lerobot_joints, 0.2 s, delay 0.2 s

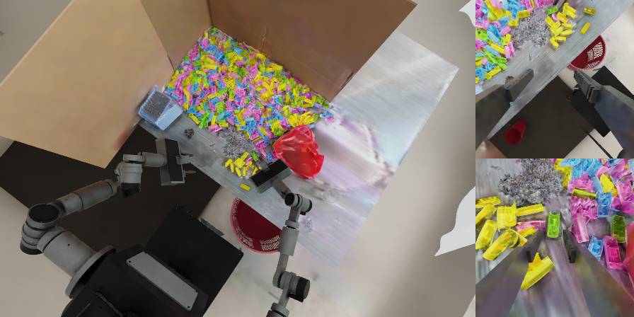R joints 156 -94 -127 -26 66 60 -59, 592 -15 16, 28 61 -74, 92 -39 3, 31. L joints -121 -94 129 -129 -23 128 -14, 405 189 180, 29 -29 -91, -71 -71 0, 60. Camera 391 -46 1232, 13 9 -99, 57 -82 0
{"right_j1.pos": 156.0, "right_j2.pos": -93.6, "right_j3.pos": -127.5, "right_j4.pos": -25.5, "right_j5.pos": 66.5, "right_j6.pos": 60.3, "right_j7.pos": -59.4, "right_grip.pos": 33, "left_j1.pos": -121.3, "left_j2.pos": -94.2, "left_j3.pos": 129.4, "left_j4.pos": -128.6, "left_j5.pos": -23.5, "left_j6.pos": 128.4, "left_j7.pos": -14.2, "left_grip.pos": 65}

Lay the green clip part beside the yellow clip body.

{"right_j1.pos": 156.6, "right_j2.pos": -94.0, "right_j3.pos": -127.6, "right_j4.pos": -24.9, "right_j5.pos": 66.4, "right_j6.pos": 60.3, "right_j7.pos": -59.8, "right_grip.pos": 7, "left_j1.pos": -121.3, "left_j2.pos": -94.2, "left_j3.pos": 129.4, "left_j4.pos": -128.6, "left_j5.pos": -23.5, "left_j6.pos": 128.4, "left_j7.pos": -14.2, "left_grip.pos": 66}
